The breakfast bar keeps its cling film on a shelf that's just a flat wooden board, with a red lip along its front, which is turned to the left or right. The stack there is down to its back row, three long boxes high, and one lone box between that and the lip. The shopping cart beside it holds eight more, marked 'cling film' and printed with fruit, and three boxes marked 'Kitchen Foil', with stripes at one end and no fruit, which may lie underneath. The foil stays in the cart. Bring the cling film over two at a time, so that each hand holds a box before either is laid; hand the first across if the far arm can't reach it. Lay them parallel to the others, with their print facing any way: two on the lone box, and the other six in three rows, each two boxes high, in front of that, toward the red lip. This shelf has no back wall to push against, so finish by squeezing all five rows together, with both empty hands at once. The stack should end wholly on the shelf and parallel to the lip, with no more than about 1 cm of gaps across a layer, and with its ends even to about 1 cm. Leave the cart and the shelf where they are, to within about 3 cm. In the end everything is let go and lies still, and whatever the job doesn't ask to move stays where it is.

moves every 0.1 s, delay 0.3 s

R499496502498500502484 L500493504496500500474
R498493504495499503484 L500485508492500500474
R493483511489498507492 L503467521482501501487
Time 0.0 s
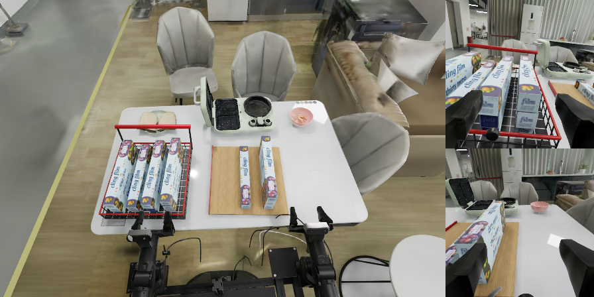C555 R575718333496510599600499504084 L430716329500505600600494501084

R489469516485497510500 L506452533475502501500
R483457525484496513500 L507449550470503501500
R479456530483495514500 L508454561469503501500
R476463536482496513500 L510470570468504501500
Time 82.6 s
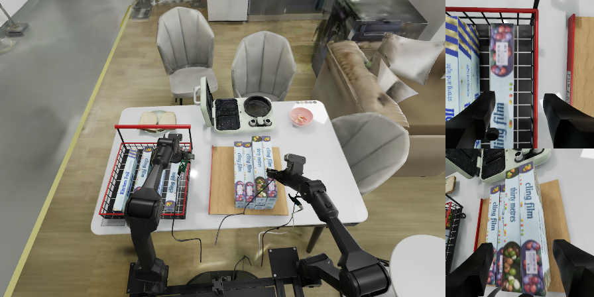C555 R550706366473569567594535501068 L445728392502595530600499495055

L471499506502497506500
L476500506501497506500
L484500505501499504500
L493500503
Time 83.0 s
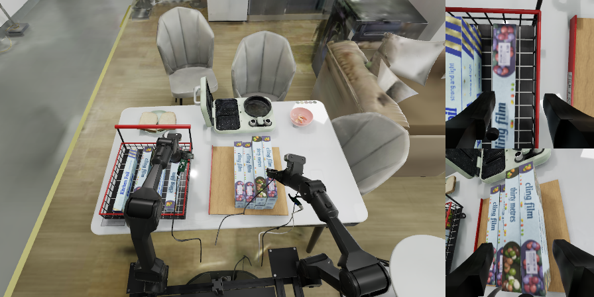C555 R550706366473569567594535501068 L443728393501595530600500496055

L498501501
hold
hold
hold
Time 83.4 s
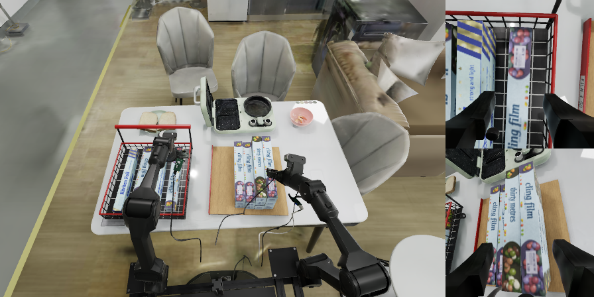C555 R550706366473569567594535501068 L438727393497595531600504498055

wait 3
L500506500499500500500
L500512500497500500500
L500525500493499500500
L500537500490499500500
L500541500489499500500
L500540499489499500500
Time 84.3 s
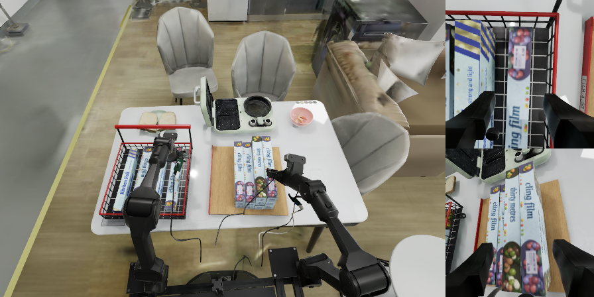C555 R550706366473569567594535501068 L438730394497595530600504498055

L500531498492499500500
L500524498494499500500
L501513498497499500500
L501507498
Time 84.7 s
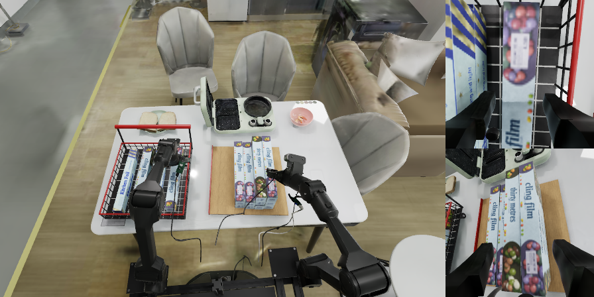C555 R550706366473569567594535501068 L437743394496598519600505497055

L501502497498499499468
L501501496498499499468
L501499496498499499481
L501498496498499498485
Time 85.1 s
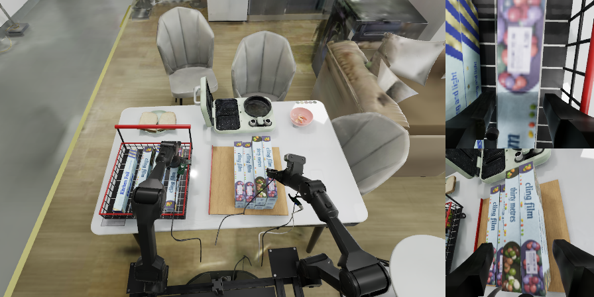C555 R550706366473569567594535501068 L437748395495599516600505497048

L501493496499499498485
L501488495499499498485
L501473495503499499490
L501458495506499499490
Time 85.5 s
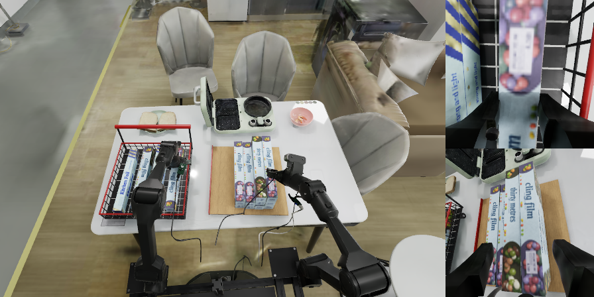C555 R550706366473569567594535501068 L437748395496599516600505497037

L501440494512500498490
L500429494515500498490
R493501502500499501500 L503426494517500497490
R486501503500497503500 L505429494517500496490
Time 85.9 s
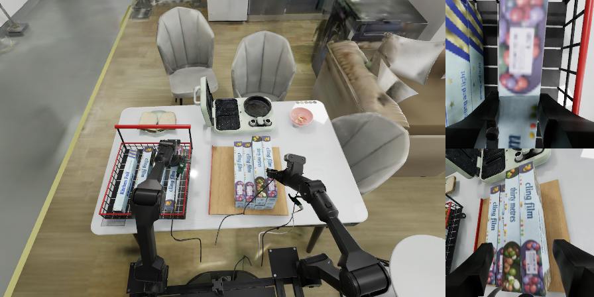C555 R550706366473569567594535501068 L437743395496598520600504497037

R464502508500492509500 L522441497513500489490
R445501513501488514500 L540452500510501481490
R427500517502486519500 L563466504504501471490
R419499518503486521500 L580475506501502464490
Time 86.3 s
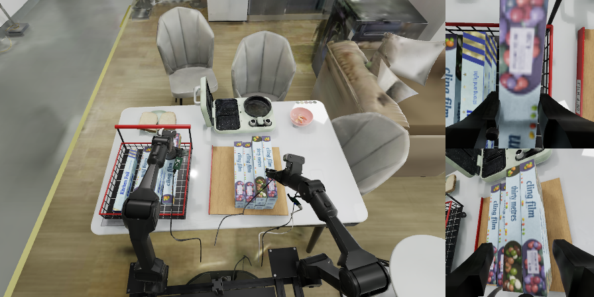C555 R548707366471570566593537502068 L438722395498593537600503498037

R417501518502489522500 L591486508496503460490
R419503517501492521500 L594498509493504459490
R434503514501496518500 L588503508491504461490
R447502510500498514500 L581502508492504463490
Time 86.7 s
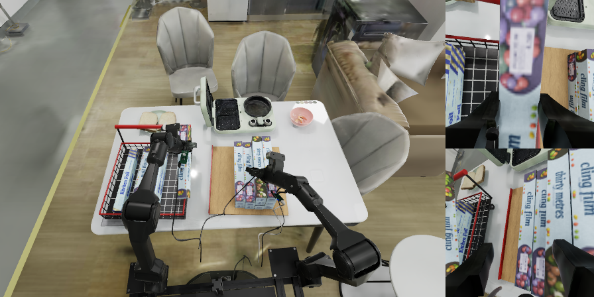C555 R526711370449563559583554514068 L455713398523588542597476497037

R468497504501499509500 L560494506495503472490
R481492499501498506500 L543486503499502479490
R489488495502497504500 L526480500501501486490
R490486492501496503500 L518477499502500489490
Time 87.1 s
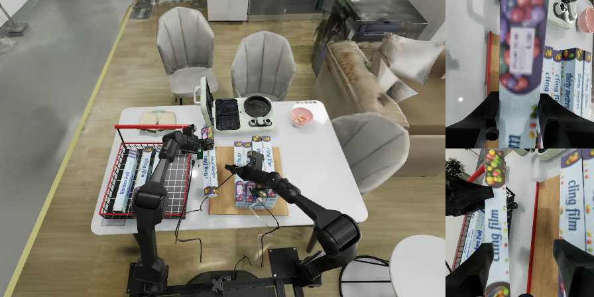C555 R506716376438554557573567515068 L480721402554578532583444499037

R490486491501495503500 L514477498502500491490
R490487491501495503500 L514478497501500492490
R492489491501495502500 L513478497501500492490
R494491493501496502500 L513478497501501492490
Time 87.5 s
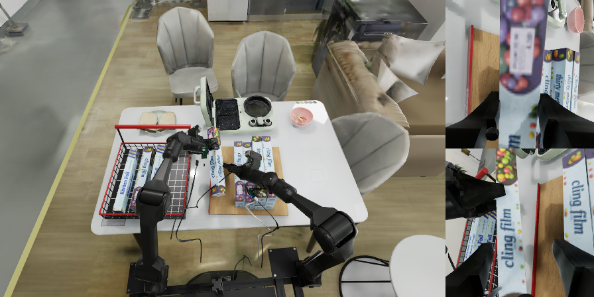C555 R504717377438553559572569513068 L485722403560574531578437499037

R497493495 L512481496501501493490
R498496498 L509485496501501494490
L505490496500501497490
L502493497
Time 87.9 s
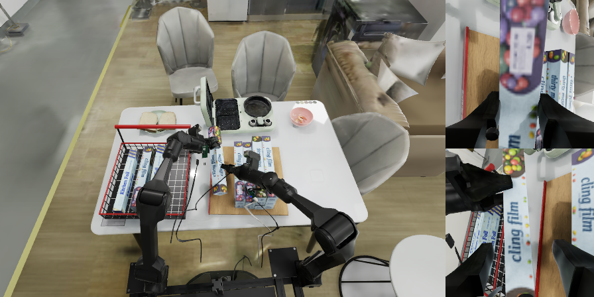C555 R503714375435552556570569517068 L487720404562572532576435499037

L500497498
L500498499
hold
hold
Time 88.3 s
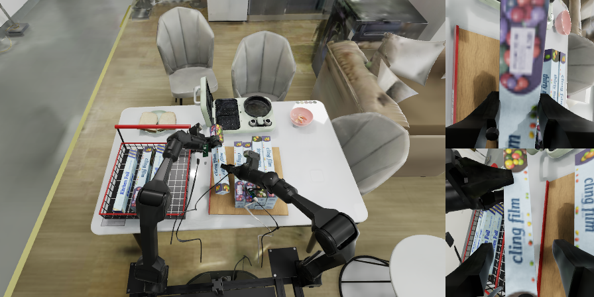C555 R502714375435551556569570518068 L488717403565569531573432498037

hold
hold
hold
R497503502
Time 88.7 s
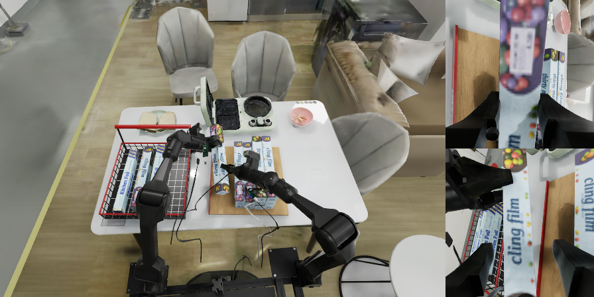C555 R502714375435551556569570518068 L488717403565569531573432498037

R493505505
R485511510500501499500
R480517516500502497500
R481518517500502497500
R485516517
R492511512501501498460
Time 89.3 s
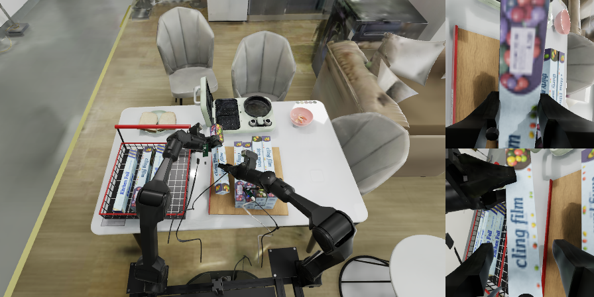C555 R499714376434550556569571517068 L489717403565569531573432498037

R496506509502501498460
R499502505502501499469
R500499504502500499482
R501499504502500499482
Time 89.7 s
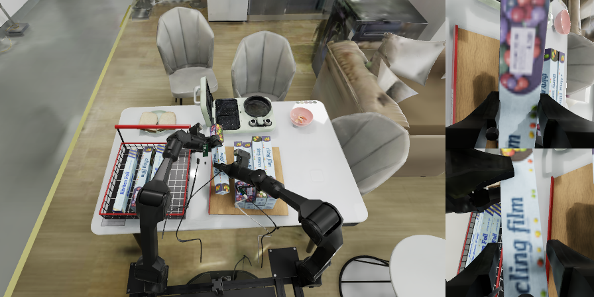C555 R493719380435552556570570516048 L488717403565569531573432498037

R501499503502501499482
R501499503 L501500499500500499526
R501499503 L501501499500500499526
R502499503 L498499498500500500518
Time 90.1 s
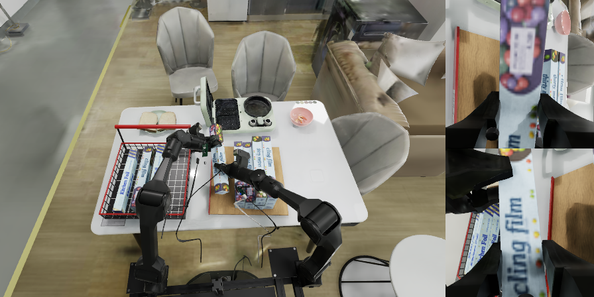C555 R493720380435552556570570516041 L488717403565569532574432498037

R501497501 L492500497
R499499500501500496490 L479495494500499502500
R498502500500502493490 L467489490500498503500
R496506498498501491490 L449494488500498507492
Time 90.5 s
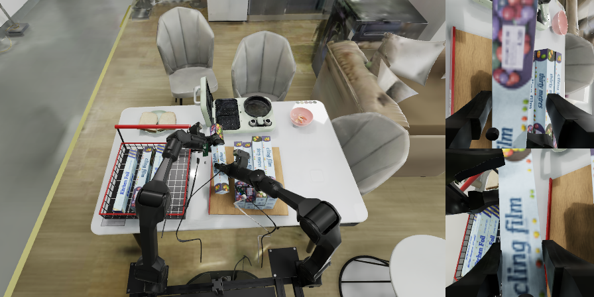C555 R493721381436552557571569516041 L489715403566568532573431497062

R497510499498503489490 L458500492500499507492
R497513501499505485490 L449511493500499510500
R496513503500507481490 L435522492499499515500
R494512505502508478490 L421529489499500519500
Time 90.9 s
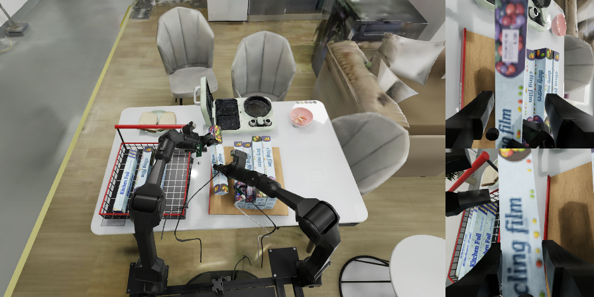C555 R492722380440558555575564515041 L481709399564569534574433498057

R492511506503507478490 L410532489499499521500
R491510505502506479490 L409534488498499521500
R490514503501505479490 L409534486498500521500
R492517502501504479490 L410535485497500521500
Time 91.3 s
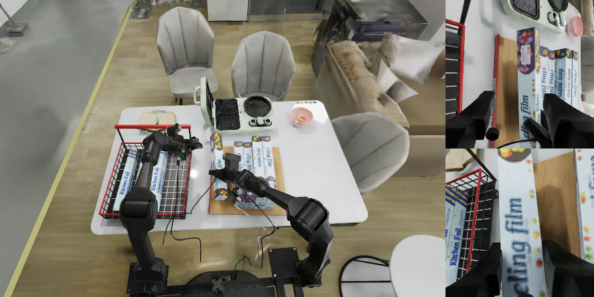C555 R492730378461575554590543507041 L462711395554576536582443498054

R495525503501504480490 L409535484497500521500
R499529504502503481490 L409535484497500521500
R501526506503503485490 L413533484497500520500
R503519507504502488490 L416531486497500520500
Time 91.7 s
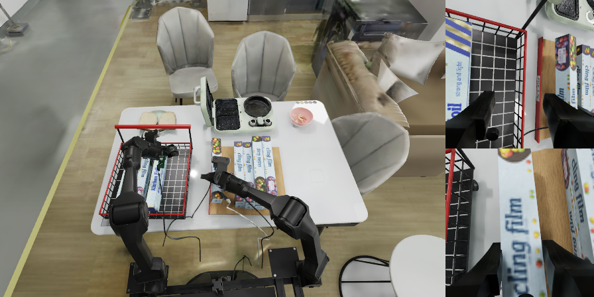C555 R488738377483583553598520500041 L434717391537585537592461498054

R504506508505501493490 L434527488497500516500
R504496508505500496490 L451524491496500512500
R505492507505500497490 L470523493495500507500
R506492507505500497490 L481521495495500504500
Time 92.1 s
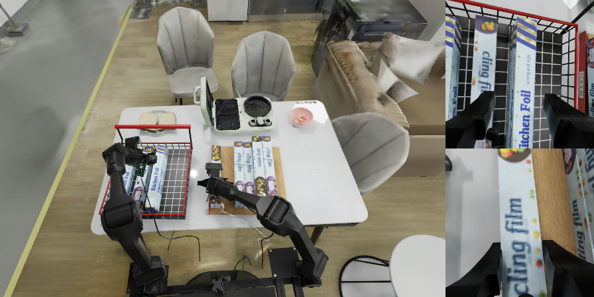C555 R487749376498586551600504498041 L409722386520590538598479499054

R506492507505500497490 L486521496495500503500
R506492506505500497490 L487520496495500503500
R505492505504500498490 L487521496495500503500
R503494504 L487521496495500502500
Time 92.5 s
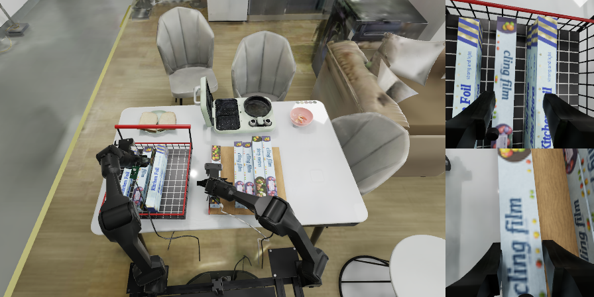C555 R487750376499586551600503497041 L403723385515591538599485498054

R502496502 L489518496495500502500
R502496501 L493511497497500501500
R501497500 L497505498
R501498500
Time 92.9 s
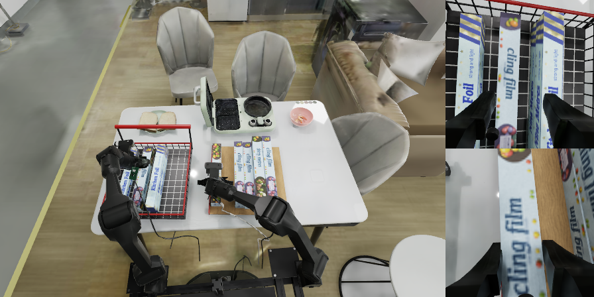C555 R488749378500584554600501498041 L401726384514592536599486499054

hold
hold
hold
R500500499 L501505500499500500500
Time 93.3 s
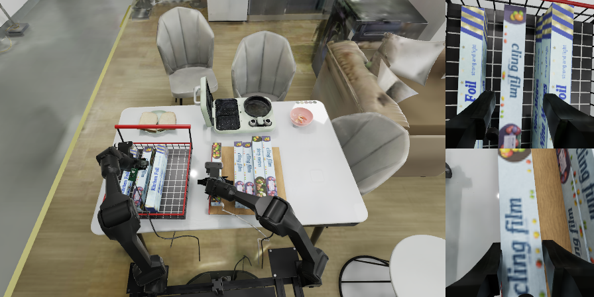C555 R488748378500584555600501498041 L400728384513593534599487499054

L501511500498500500500
R500500498499501501490 L502524501495501500500
R500500498 L503536502492502500500
R500501498 L504541502492502501500
R500501497 L506541502493502501500
R500501498 L505533501496502501500
R499501498 L504526501
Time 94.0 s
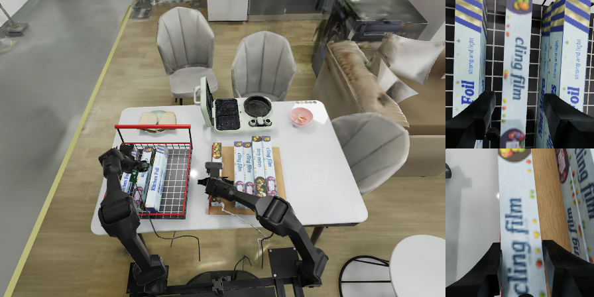C555 R488747378500584555600501497041 L399736383513595529599487499054

R499501498 L503516500
R499501498 L504509501
R499501499 L505504501500501500468
L505501501500501500468
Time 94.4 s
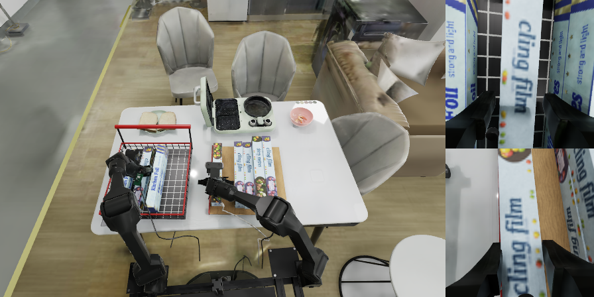C555 R488748378501584554600501497041 L399747383512596525599487499054

L505499500500501500481
L505498500500501501484
L504494499500500501484
L503489499500500501484
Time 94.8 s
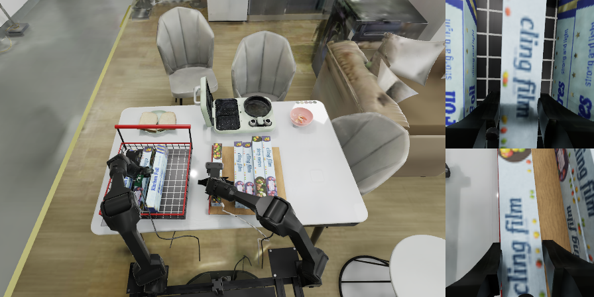C555 R488748377500584554600502497041 L399749384512596525599488499038

L503474499502500500490
L501459498505499500490
R499505500 L502440499509499500490
R499509500 L501426500514498500490
R499515500 L503423501516497500490
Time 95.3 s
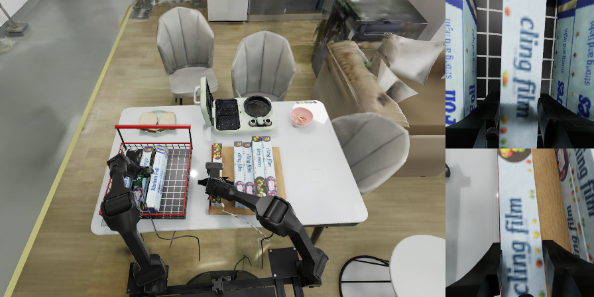C555 R488748377500584554600502497041 L399747383512596524599488499038

R499520500 L506424501516498499490
R499520501 L517438502513498498490
R499517502 L525451502511499498490
R499511502500499500528 L535465503507499498490
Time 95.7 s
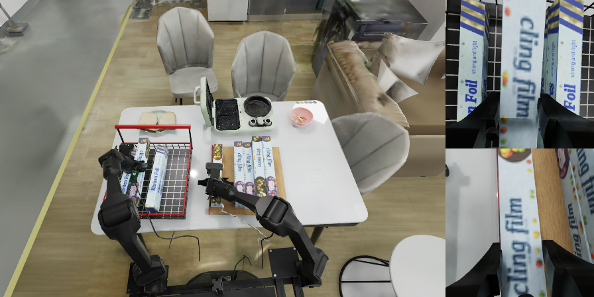C555 R488749377500584554600503496041 L399729383510593535599490498038

R500507502500499500528 L544475504505500498490
R501506501500499499520 L548481503504500498490
R502506501 L547484502503499499490
R502503501 L544484503504499499490
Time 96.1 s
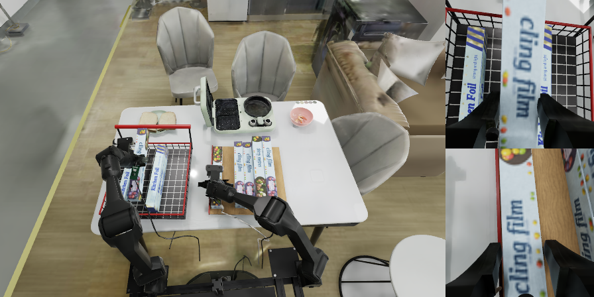C555 R488753377500584554600503496057 L405716384510589543599489499038

R503501500 L543483505505498500490
R503488500 L543483505505499500490
R503476500 L543483505505499500490
R503456498501500501500 L543483505505499500490
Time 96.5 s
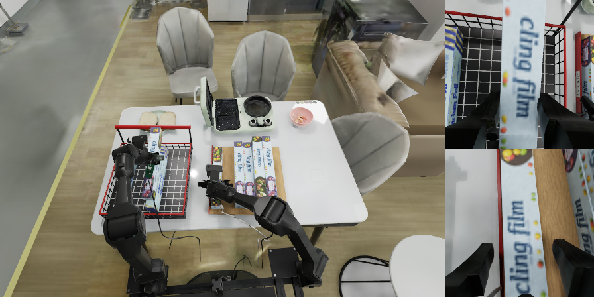C555 R488753377499584554600503496068 L421714384512590542599488498038

R503443495502501502500 L542482506506498500490
R506433493504501504500 L542480507506498500490
R508429491505501504500 L542477508507499499490
R525441494504504504500 L542477509507499499490
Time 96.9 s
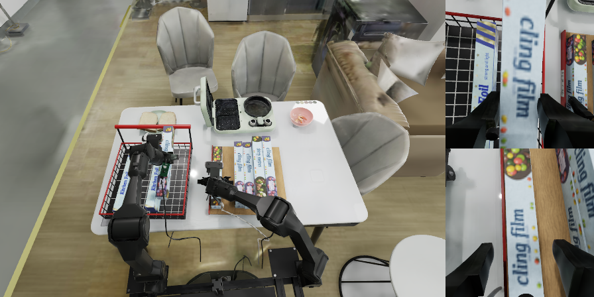C555 R488744377499583555600504496068 L435714384512590541599488498038

R540454498502506504500 L542480508506499500490
R561474500501510503500 L543485507505499500490
R576489503499513502500 L544490507503499500490
R582500500499514503500 L548503507501499500490
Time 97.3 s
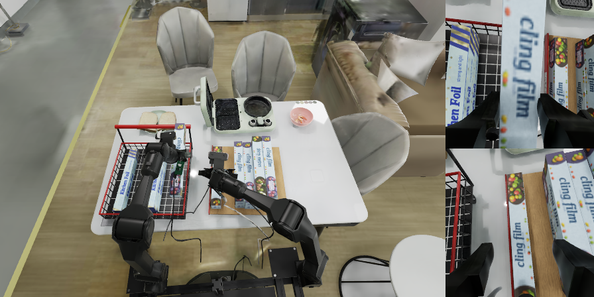C555 R492720375495580560599511494068 L449710385512589544599487498038

R580503497500514504500 L552515508499500500490
R577509494499512504500 L554531507496500500490
R576513495498511503500 L555539508494501501490
R576517501498507502500 L549541509494501501490
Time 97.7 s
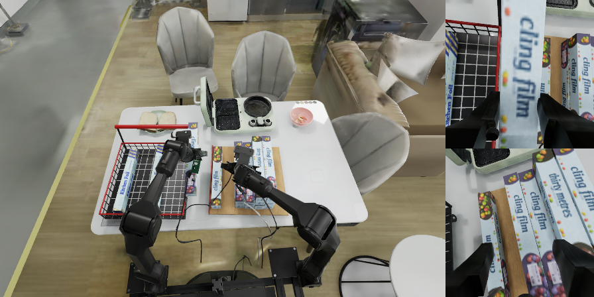C555 R517712375501579561597514479068 L464711386512590542599487498038

R576519507497503500500 L543540509494501500490
R569519510498499499500 L530528508496501500490
R562518511 L522516507498501499490
R540516509499497500500 L514500506
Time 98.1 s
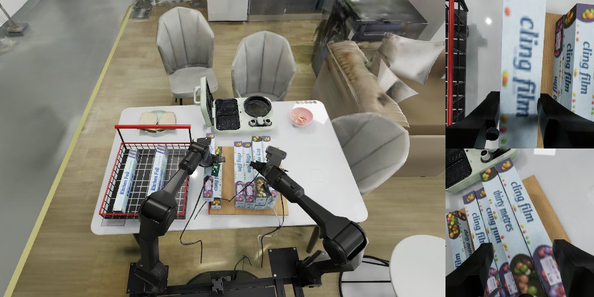C555 R546712373506579561592519466068 L481729387512595530599488498038

R523514509 L509490504503500499490
R507512508 L505485503504500499490
R499512509 L504483503504500499490
R496512509 L503484503504500499490
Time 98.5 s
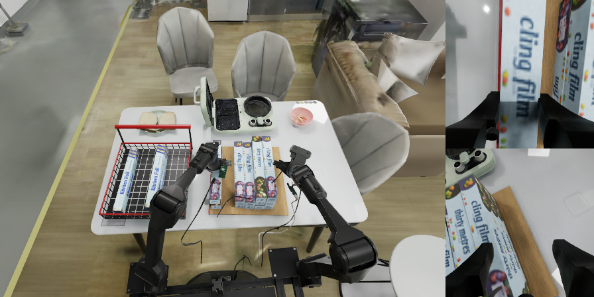C555 R566714374508579560592517465068 L487740388512597523599488498038

R496512509 L503484503504500499490
R496512509 L502487501503500500490
R496512509 L501489501
R496512507 L500491500
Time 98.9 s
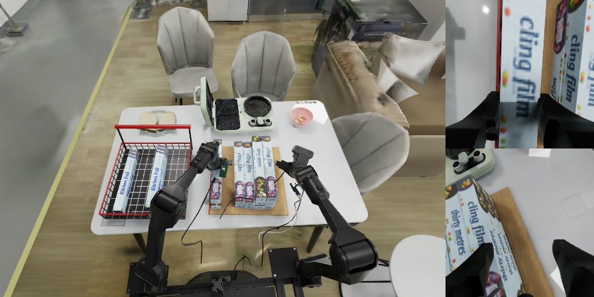C555 R568714374508579560593517466068 L487739388512596524599488498038

R497509505 L499493501
R499505502 L499497501
hold
hold
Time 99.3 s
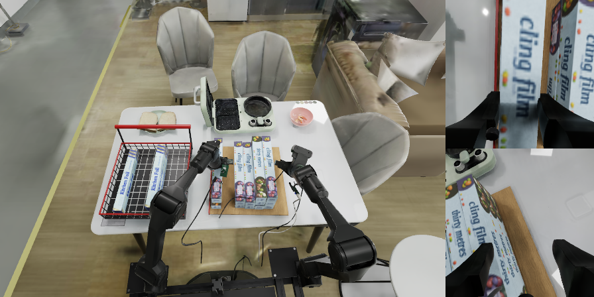C555 R567716376506580560593518467068 L488737388513596525599487498038

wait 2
L499504500
L499508500
L498516500500500501490
L498522500499500502490
L498522500
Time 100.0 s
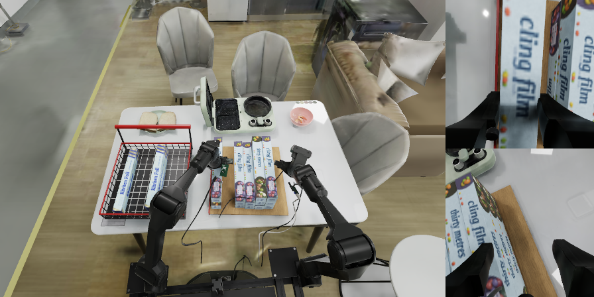C555 R567717377506580560593518467068 L488736389512596526599488498038

L499521501
L500520500
L500518500
L500515500499500500531
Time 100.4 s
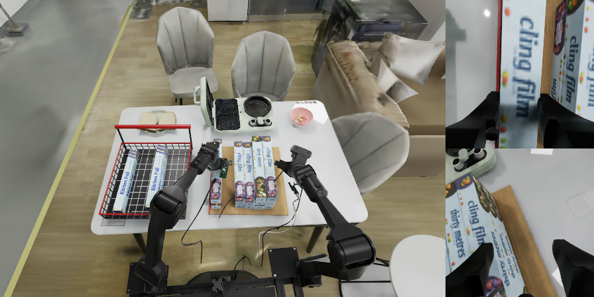C555 R567717377506580560593518467068 L487739388511596526599489498038

L500512500499500500531
L500511500499500501522
L499512498
L499505497
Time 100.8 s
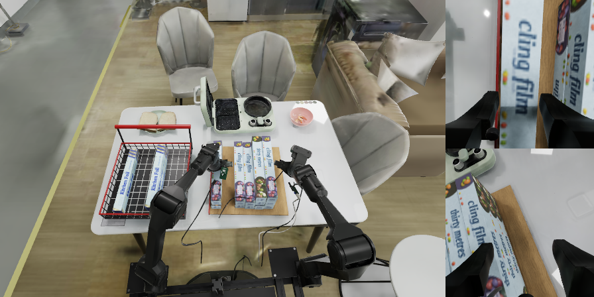C555 R567717377506580560593518467068 L487741389512596526599488498055

L499497497499500501500
R500502501500502501500 L496486497501503501500
R500504501499503502500 L494475497502507502500
R502514504494511509516 L488476498504521504500
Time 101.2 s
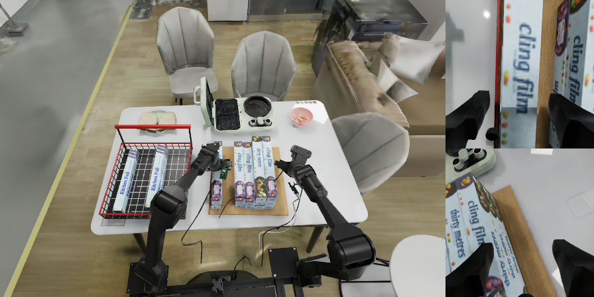C555 R567717377506580560593518467068 L487742389512596527599488498068

R503523506490518515516 L482482499505533506500
R504533509484527522508 L476493499506544508516
R504538510481533527500 L473502497505550509516
R502541510478536530500 L473506497505554509508
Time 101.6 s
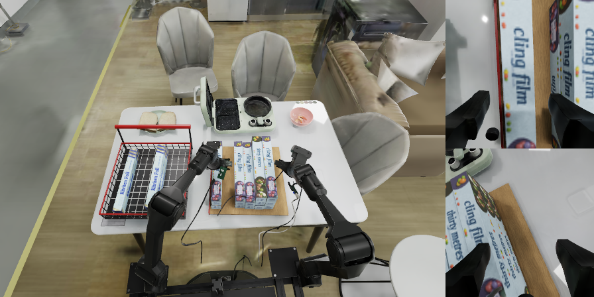C555 R567719377506582557590521461080 L486736388513595528598491485068

R500541508478538531500 L475506498506555508500
R497539507477538531500 L481511497504555508500
R495536507477538531500 L486518495503555510500
R492531506478536530500 L497531494500551512500
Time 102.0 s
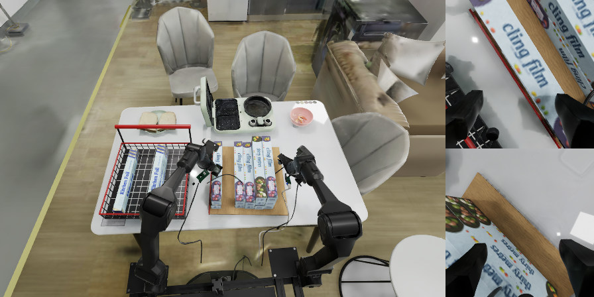C555 R569733381498593536562529428084 L477735388519595524576502435083

R488527505479533528500 L507543495498548513500
R480520502484524522500 L514546496497534510500
R473514500488516516500 L518543495497522506500
R468508497493508511500 L523531495497511502500
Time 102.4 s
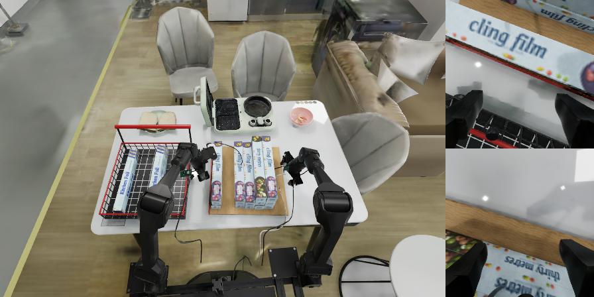C555 R570748385481597518518521404084 L472740388519597517525512404083

R466504497496504507500 L526521496498505500500
R467499496498501506500 L529513496
R471497494498501505500 L532507496
R476495492497501505500 L535507494497499498500
